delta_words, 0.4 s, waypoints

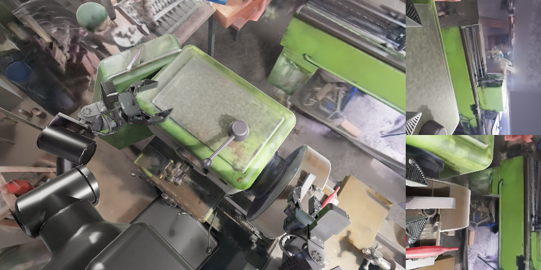R 312 697 23, 41 68 60, 82 0 -57, 41. L -110 660 341, 85 28 45, 47 0 -88, 103. Camera 794, 0 96 30, 100 0 0

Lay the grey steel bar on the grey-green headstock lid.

R right 20 down 31 away 26 tipaway 0 close 1
